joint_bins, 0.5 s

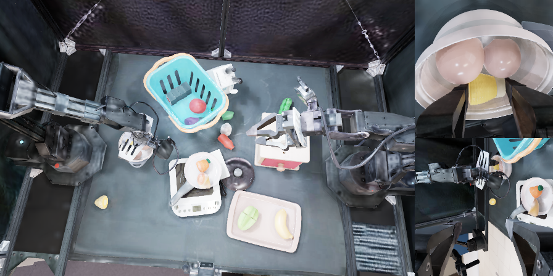R joints -4 -33 38 5 22 85, 3 -86 300, 1 88 -47, -1 -47 -88, 55. L joints 8 -3 45 4 65 22, 45 278 41, 3 30 -95, -96 29 7, 38. Camera -234 21 923, 34 1 -94, 7 -100 2

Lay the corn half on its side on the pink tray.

128 128 128 128 128 128 213 125 105 93 125 176 126 0
